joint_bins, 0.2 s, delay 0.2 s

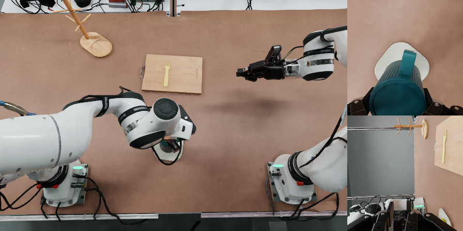R joints 42 9 -46 -148 88 86 -65, 390 -276 244, 0 100 -6, 0 -6 -100, 25. L joints 30 -14 -108 -135 -19 137 -4, 114 40 147, -1 0 -100, -86 -50 1, 76. Camera -108 18 1029, 36 0 -93, -1 -100 0

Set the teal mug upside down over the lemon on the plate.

128 128 128 128 128 128 128 73 132 126 124 128 124 129 131 158
